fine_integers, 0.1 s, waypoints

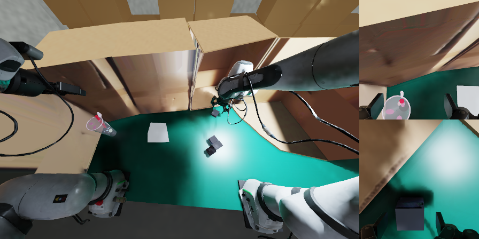R 511 -242 50, -14 8 -99, -55 -84 1, 74. L 347 460 392, 48 -1 -88, 0 -100 2, 89. Camera 84 3 708, 45 5 -89, 6 -100 -2
51089,-24195,5013,-29691,8818,2451,7366,34658,46033,39213,30316,108,7699,8888

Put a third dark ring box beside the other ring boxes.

50625,-23150,5928,-29556,8766,2605,7358,34657,46033,39217,30316,106,7700,8885
